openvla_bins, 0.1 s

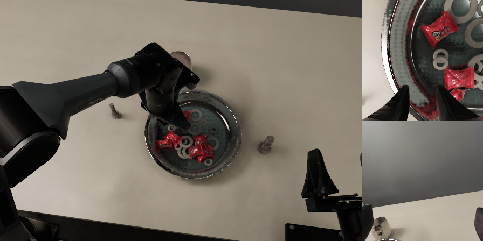R 261 62 514, -7 -92 38, 95 6 31, 100. L -47 -8 754, -5 39 92, 72 65 -24, 27. Camera 741, 0 -42 -91

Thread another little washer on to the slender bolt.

128 128 128 128 128 128 255 130 129 128 128 125 118 66
